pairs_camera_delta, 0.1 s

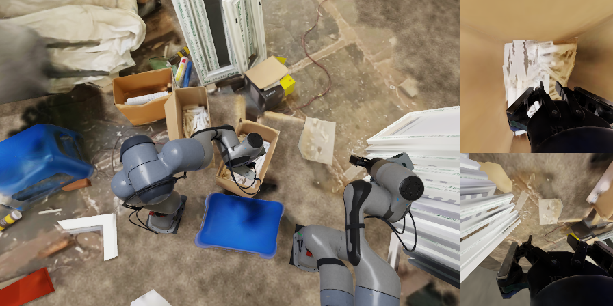R 549 29 1076, 10 -21 97, -97 -25 5, 88. L 48 63 1362, -16 33 93, -91 -41 0, 37. Camera 1444, 0 -28 -96

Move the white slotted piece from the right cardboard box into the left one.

L: position x=+0 y=+3 z=+8 rotation rx=-0.2 ry=+0.0 rz=+0.0 grip=+1
